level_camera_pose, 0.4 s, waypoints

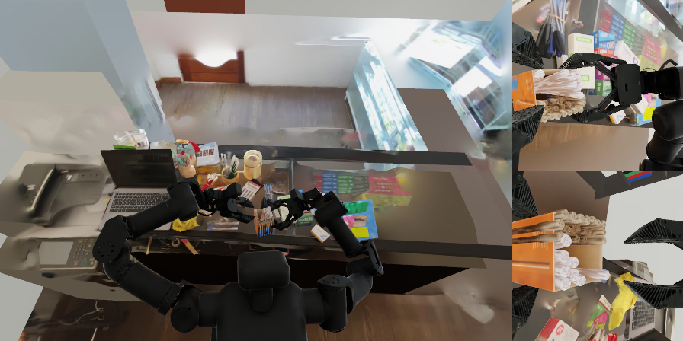R 76 1121 503, -83 52 -20, -22 2 97, 72. L 5 1034 500, 73 67 11, 15 0 -99, 46. Camera 1206, 1 82 57, 100 -2 0
R519780376417552480478502597072 L501758375573567511515500401046

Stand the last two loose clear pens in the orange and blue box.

R519780376417552480478502597064 L499753375557582508511502401046
